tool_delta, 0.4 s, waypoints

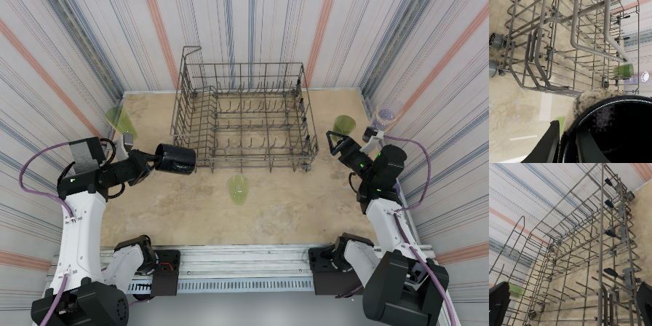R 276 626 438, -44 17 88, 63 76 17, 90. L -259 619 362, 57 53 62, 62 -78 10, 13. Camera 845, -1 87 49, 100 1 0

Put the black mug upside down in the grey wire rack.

R472434500522486513501 L481555509470494498487
